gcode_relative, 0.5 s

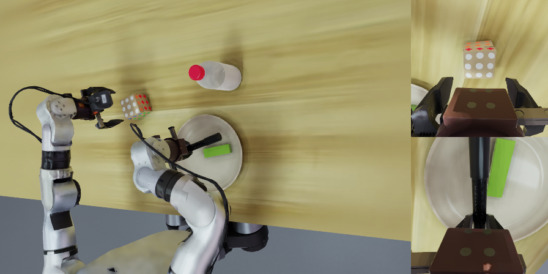R 273 -46 56, -4 7 -100, -95 -31 1, 15. L 386 136 105, 3 -13 -99, 95 31 -1, 74. Camera 345 -513 785, -5 50 -87, -6 -87 -49

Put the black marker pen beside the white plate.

T1 G91 G1 X0.5 Y-1.2 Z0.7 A0.1 B0.1 C0.0 S2.4
T2 G91 G1 X0.0 Y0.0 Z0.0 A0.0 B0.0 C0.0 S72.9
